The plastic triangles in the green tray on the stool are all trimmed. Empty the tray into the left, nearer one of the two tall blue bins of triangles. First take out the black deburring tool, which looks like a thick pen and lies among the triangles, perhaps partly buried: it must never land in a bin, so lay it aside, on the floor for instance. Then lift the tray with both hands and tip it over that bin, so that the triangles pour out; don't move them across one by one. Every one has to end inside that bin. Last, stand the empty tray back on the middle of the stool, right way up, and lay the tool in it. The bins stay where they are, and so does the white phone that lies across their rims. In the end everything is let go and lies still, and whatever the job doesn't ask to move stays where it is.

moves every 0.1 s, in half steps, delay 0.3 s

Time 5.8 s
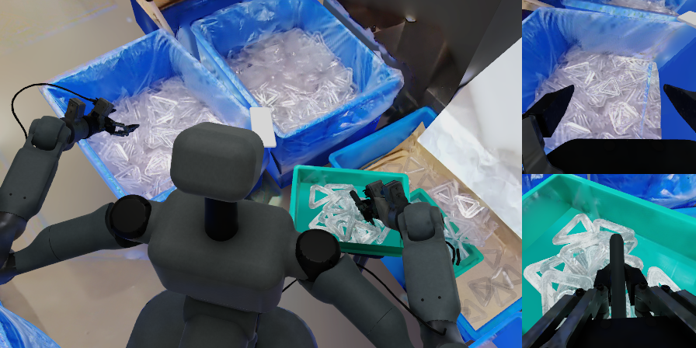C557 R565804424473576558590498544016e581741290 L391799501548557567581501441102e339761362

R504492500
hold
hold
hold
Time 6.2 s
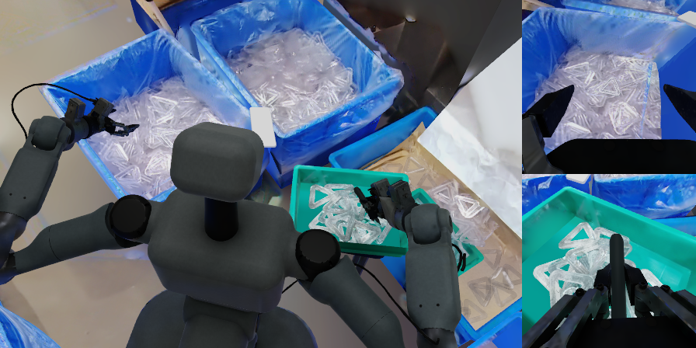C557 R566798423472574561589496545016e577741286 L391799501548557567581501441102e339761362

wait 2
R520490486499502498490
R538484471500504496490
R553480464500508494490
R552480457498508494490
R552478457500506494490
R552478457500508494490
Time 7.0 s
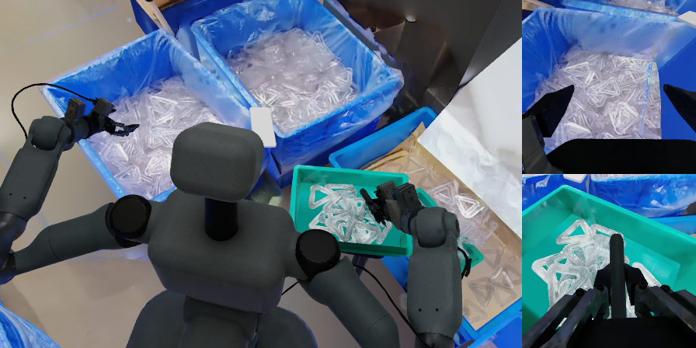C557 R572795418475575562590494543016e572740283 L391799501548557567581501441102e339761362

R554478457498510494490
R552478455498508494490e469508484
R551480454498510494490e469510484
R552480455498512494490
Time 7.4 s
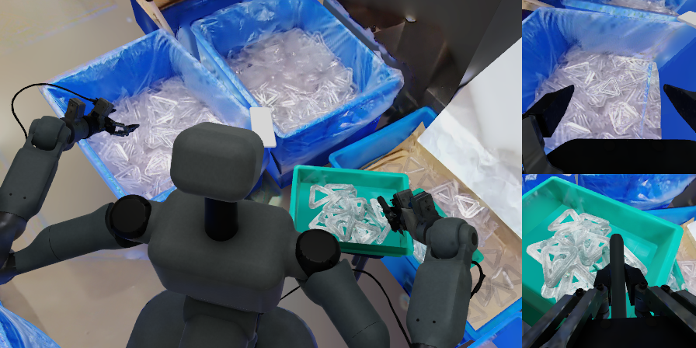C557 R581791410481576562592491539016e564739279 L391799501548557567581501441102e339761362

R553484453498512494490
R550488452498512494490
R549494448496514495490
R548498446496514495490e468508488
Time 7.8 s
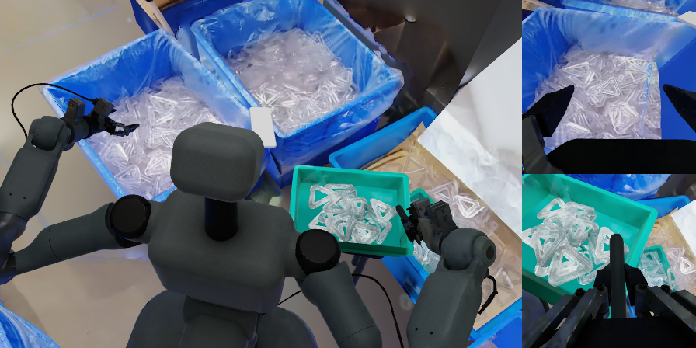C557 R593787400489578562594487532016e556740275 L391799501548557567581501441102e339761362

R546508447496516495490e466514489
R543514450499518496490
R536532453497518499490
R531544457497518499490
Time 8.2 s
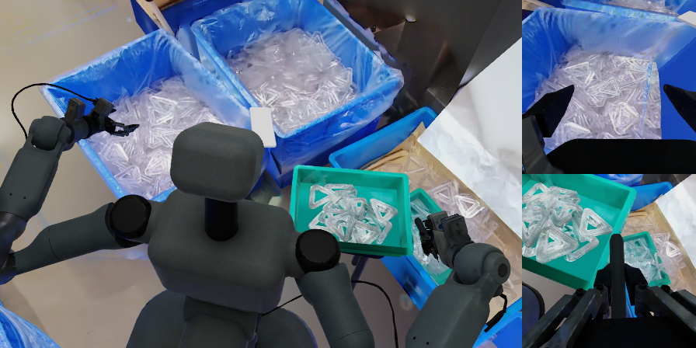C557 R603787389499580561596484523016e549740273 L391799501548557567581501441102e339761362

R517556466498516501490
R509564473499514503490
R501568480499512503490
R500568483501512502490
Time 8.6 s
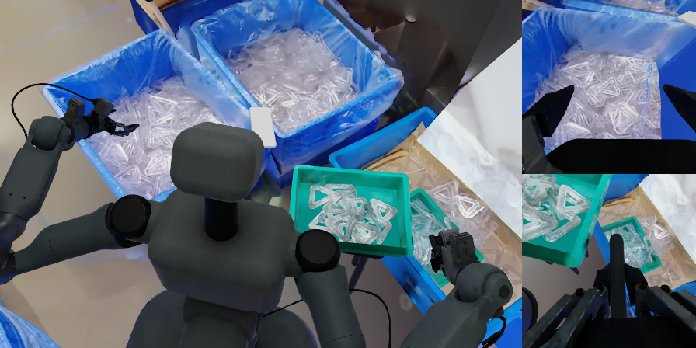C557 R610795380508581559598482511016e542742271 L391799501548557567581501441102e339761362

R495570487501512504490
R494570489501512504490
R490570491501512504490
R489570493501514504490
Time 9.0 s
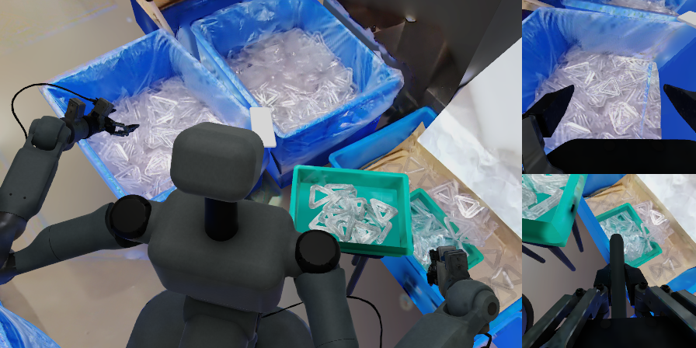C557 R611808376513581558599483501016e537746270 L391799501548557567581501441102e339761362

R487570494501514504490
R485570495501512504490e487504499
R486572497501514504490e489498500
R485574493501514504490
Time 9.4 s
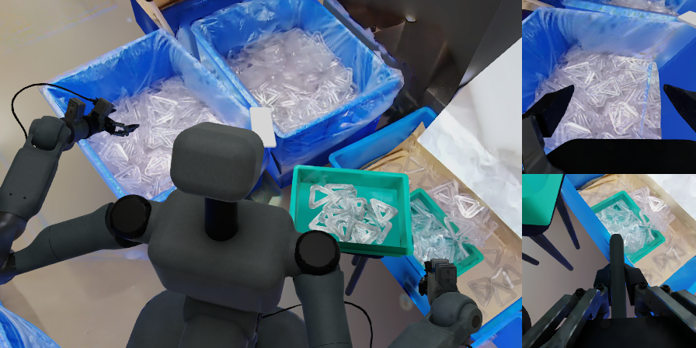C557 R611822374518580557598485491016e533751269 L391799501548557567581501441102e339761362

R483572494502514506490
R486570497504516505490
R488570496503516503490e494512500
R485572495503516503490e498506501
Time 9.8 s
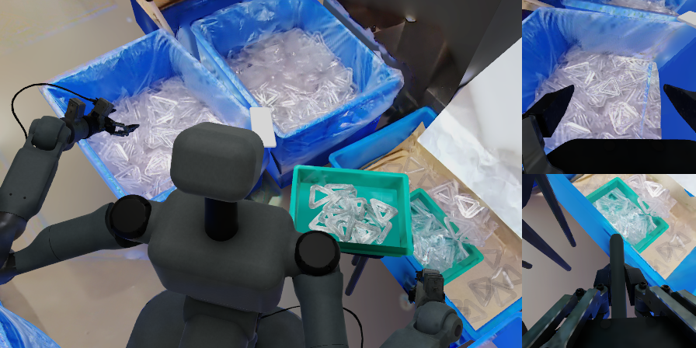C557 R609837373522580556597486481016e530754269 L391799501548557567581501441102e339761362

R482574492502516506490
R485572493502516506490
R488572496503516503490e500526504
R489572498503516503490e506522504
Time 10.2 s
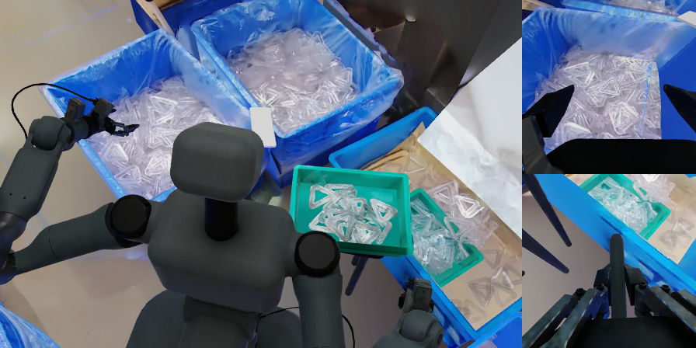C557 R607851372528579554594488469016e528758270 L391799501548557567581501441102e339761362

R486574497501514504490
R491572499503514503490
R493572498503514503490
R496574495503514503490e512532509
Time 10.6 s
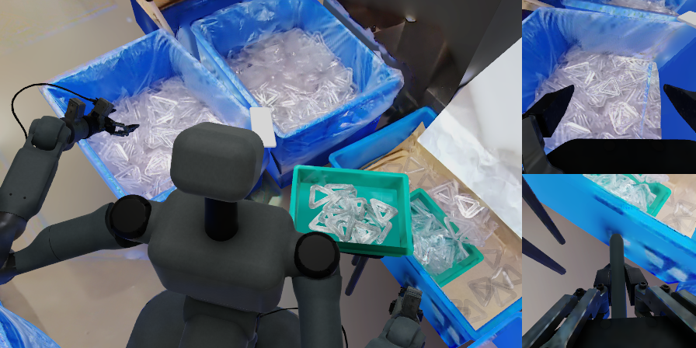C557 R606865371533579552590490459016e527765271 L391799501548557567581501441102e339761362

R496572495503514503490e520526508
R497574492503512501490
R498574494503510501490
R501576491503510503490
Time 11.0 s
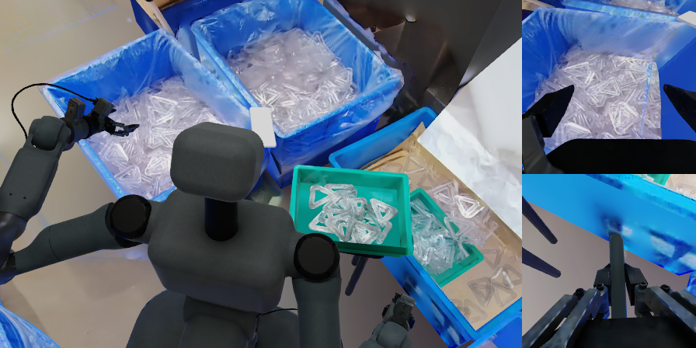C557 R606879370537578551586492449016e527774273 L391799501548557567581501441102e339761362

R504574492503510503490e523534515
R505574490503508501490e529530515
R505574490503506501490
R505576490503506501490
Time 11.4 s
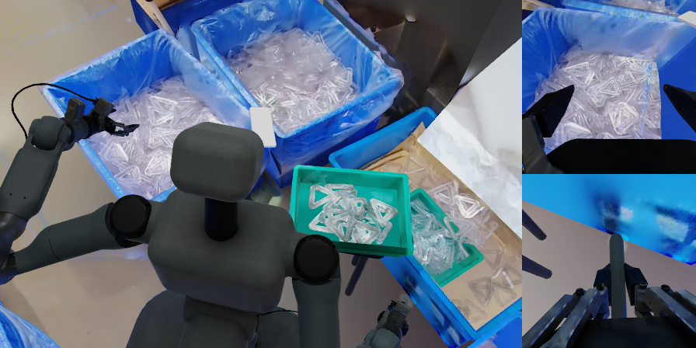C557 R606891370540576551582494444016e528781276 L391799501548557567581501441102e339761362

R508574493
R506574493502504499490e523538523
R504546494e524518514
R502542495
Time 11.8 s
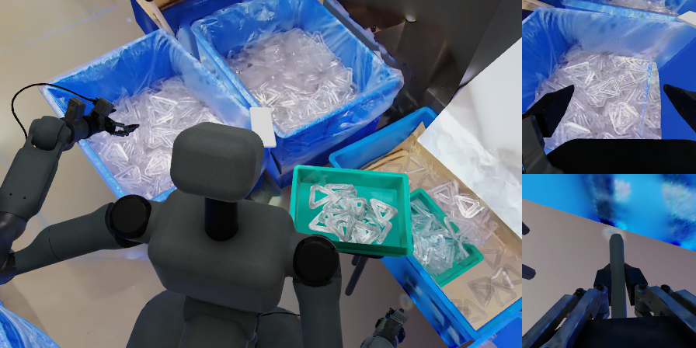C557 R608907368542575551580496440016e532789280 L391799501548557567581501441102e339761362

R506540498502500499490
R504542500
R502532495
R502524499
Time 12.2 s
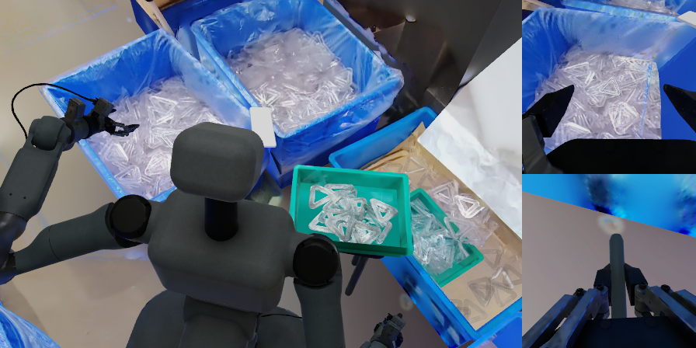C557 R610915368544574551579496439016e534794283 L391799501548557567581501441102e339761362

R504520500502500499490e518508508
R503518501e520506508
R501518497
R500516500
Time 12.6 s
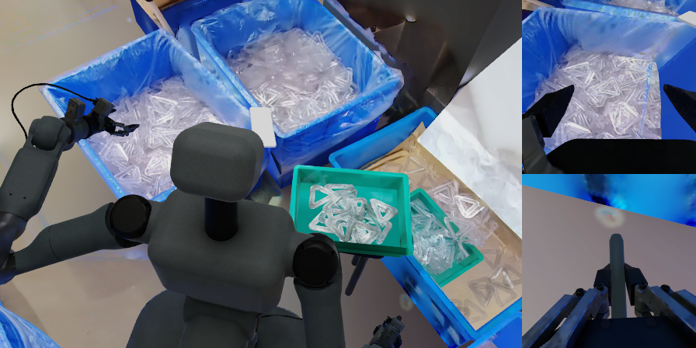C557 R610921368544573552579497438016e536798286 L391799501548557567581501441102e339761362

R503512501
R503512501
R502512499
R501508502
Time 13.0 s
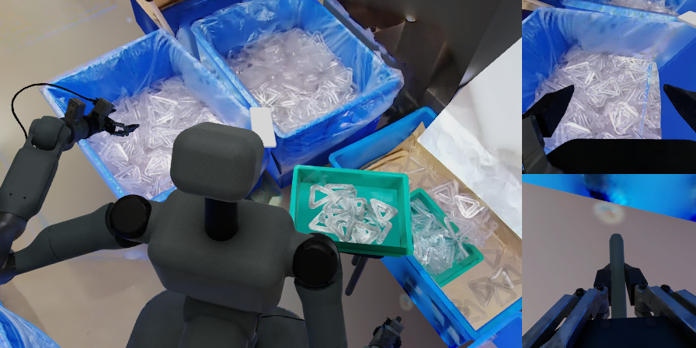C557 R611924368544573552579497438016e538800288 L391799501548557567581501441102e339761362

R500504500
hold
hold
hold
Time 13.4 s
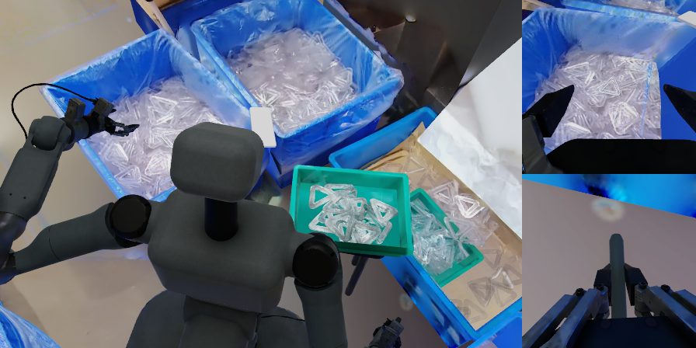C557 R611926368544573552579497438016e538801289 L391799501548557567581501441102e339761362

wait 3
R500500500502500499520
R500500500502500499520
R499502498500500500517
R498502501500500500505
hold
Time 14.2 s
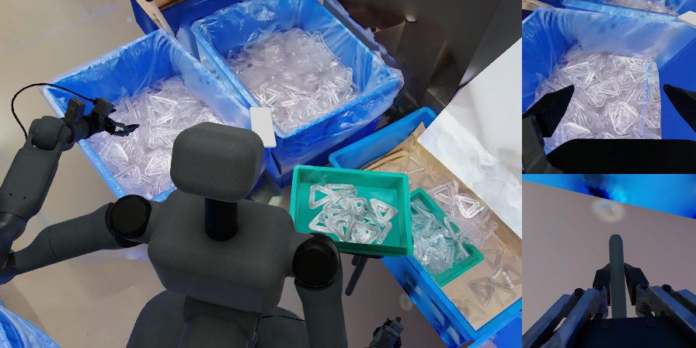C557 R611926368544573553579497439030e538801289 L391799501548557567581501441102e339761362

hold
hold
R497484499 L524494495503510503500
R495468498496500501500 L547488489508518505500
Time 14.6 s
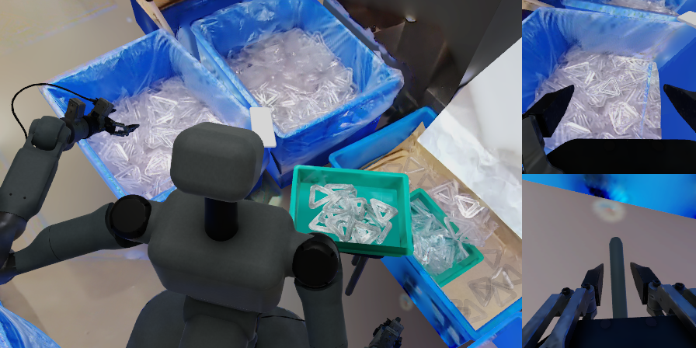C557 R611926368544573553579497439035e538800288 L391799501548557567581501441102e339761362

R495450498494502502500 L565484487511524507500
R497436503496500501500 L569484485512526509500e494472513
R496426508496500501500 L568484483512526509500e493470515
R496422506 L565488480510526509500
R495444510498498501500 L543492489507516506500
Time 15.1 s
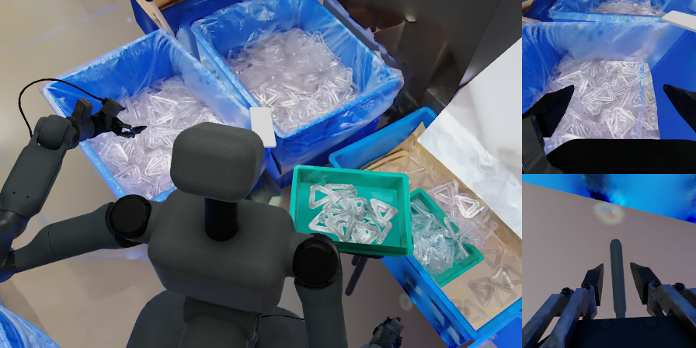C557 R609918367543575550578496438035e537795284 L402796499555554563570510430102e339760364

R497446510 L543490489508516504500
R497434510499498503500 L554488484509522507500
R498448507 L544492486507516506500
R500446511500498500500 L544488486508516505500
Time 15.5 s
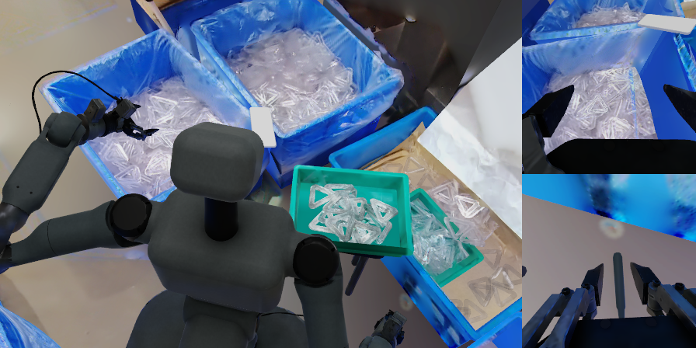C557 R608907368542577548578496438035e536786279 L412794497561553558559518422102e338756367

R496436508499498503500 L553488483509520507500
R499446509e508462486 L543490484506516504500
R499446509501496502500 L543490484507516506500
R496436508 L551488481510522509500
